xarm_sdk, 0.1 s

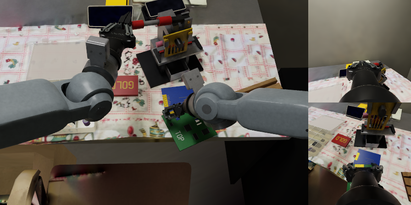R 553 -96 8, 44 17 -88, 36 -93 -1, 94. L 705 38 274, 94 -30 -17, -30 -95 1, 4. Camera 111 13 876, 47 -3 -88, -7 -100 0
right.set_servo_cartesian([553.4, -96.3, 8.4, -179.6, -28.0, 20.8])
right.set_gripper_position(792)
left.set_servo_cartesian([705.3, 37.7, 273.9, 177.1, -80.0, -14.7])
left.set_gripper_position(30)

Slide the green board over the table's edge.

right.set_servo_cartesian([544.4, -98.3, 8.0, -180.0, -27.5, 22.4])
right.set_gripper_position(788)
left.set_servo_cartesian([705.3, 37.5, 274.0, 177.5, -80.0, -15.1])
left.set_gripper_position(25)
